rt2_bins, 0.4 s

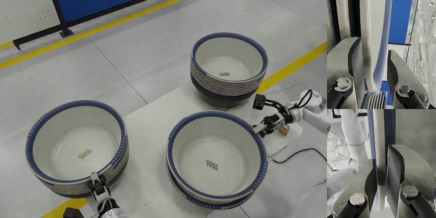R 399 -160 222, 14 98 -14, -1 -14 -99, 9. L 559 419 247, 99 -8 -15, 15 -1 99, 20. Camera 145 430 1043, 51 -35 -78, -56 -83 0

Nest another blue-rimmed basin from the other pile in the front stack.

0 127 128 94 128 129 128 255 132 128 135 127 128 128 255
